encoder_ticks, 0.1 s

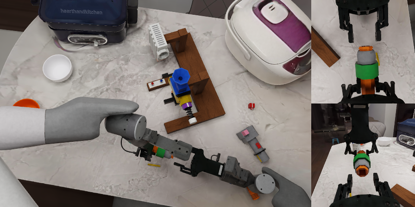R joints 29 68 -79 -107 52 -36 31, 273 -39 125, 16 99 0, 99 -16 0, 43. L joints -111 39 115 -121 -62 48 -36, 287 54 133, -4 -27 -96, -99 16 0, 26. Camera 178 29 949, 30 5 -95, 16 -99 0
2377,2827,1145,827,2640,1633,2399,43,787,2495,3356,667,1345,2598,1638,26

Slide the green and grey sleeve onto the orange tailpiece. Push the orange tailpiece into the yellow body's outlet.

2387,2865,1158,802,2578,1633,2375,44,787,2495,3356,667,1345,2598,1638,0
